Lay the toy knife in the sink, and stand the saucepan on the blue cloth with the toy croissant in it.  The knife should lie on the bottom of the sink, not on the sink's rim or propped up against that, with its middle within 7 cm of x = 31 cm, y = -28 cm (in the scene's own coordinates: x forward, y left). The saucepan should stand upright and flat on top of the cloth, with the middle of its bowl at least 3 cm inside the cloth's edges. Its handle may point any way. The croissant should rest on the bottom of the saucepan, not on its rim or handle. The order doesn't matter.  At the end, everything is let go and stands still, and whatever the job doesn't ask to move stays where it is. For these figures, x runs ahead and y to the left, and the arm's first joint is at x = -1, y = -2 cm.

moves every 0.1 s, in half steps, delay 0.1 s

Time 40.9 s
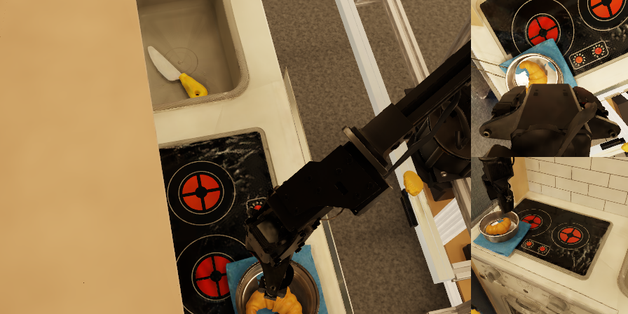C566 R513654283500600499475499403056

R498494522
R499494523
R499494523
R499496517
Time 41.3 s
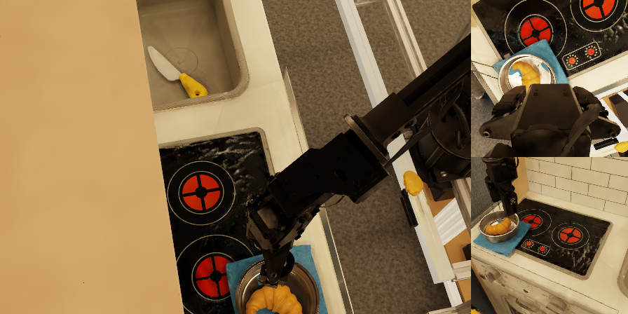C566 R513654285500600499475499403056

R498498512
R498500509
R499498507
R499498507
R496498507
R498498506
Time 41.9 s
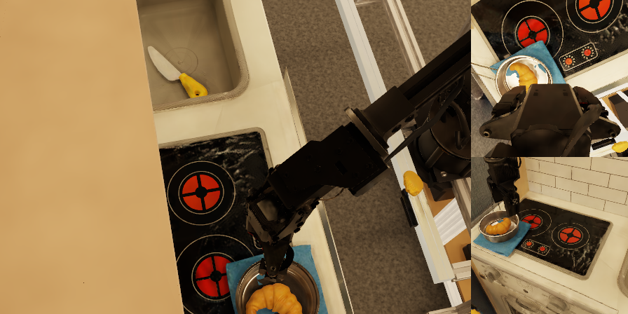C566 R513653287500600499474499403056

hold
hold
hold
hold
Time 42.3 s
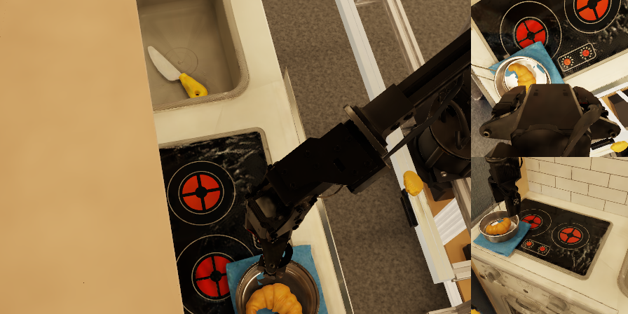C566 R513653287500600499474499403056

hold
hold
hold
hold
